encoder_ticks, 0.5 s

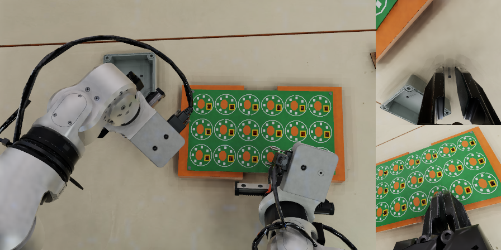R joints -15 -10 18 -33 57 62 -64, 286 -80 42, 77 -2 -64, -3 -100 0, 1. L joints -81 38 -84 44 5 -18 -68, 343 122 13, 1 -1 -100, -74 68 -2, 14. Camera 163 -12 690, 26 9 -96, 1 -100 -8
1880,1935,2250,1674,2701,2750,1317,1,1130,2475,1093,2548,2107,1847,1269,14

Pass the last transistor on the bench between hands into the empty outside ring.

1887,1926,2266,1687,2678,2727,1340,0,1133,2475,1093,2552,2109,1844,1271,7
